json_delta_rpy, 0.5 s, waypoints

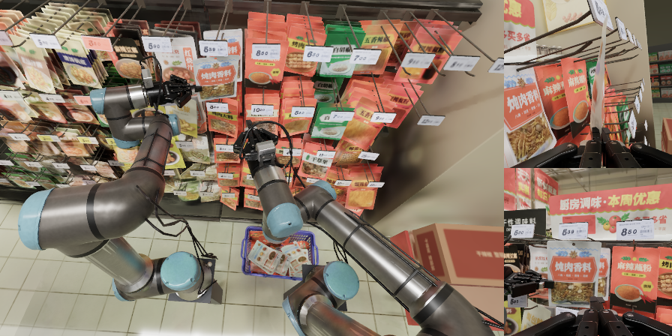R 343 63 1414, 95 31 -5, 31 -95 0, 0. L 542 248 1367, 40 -91 -11, -91 -38 -15, 4. Camera -129 43 1941, 53 1 -85, 5 -100 2

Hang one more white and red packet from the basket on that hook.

{"right": {"position": {"x": -0.1, "y": -0.3, "z": -0.1}}, "left": {"position": {"x": 7.0, "y": -4.8, "z": -2.7}, "rotation": {"roll": -2.3, "pitch": 6.5, "yaw": -1.3}, "grip": 0.00}}
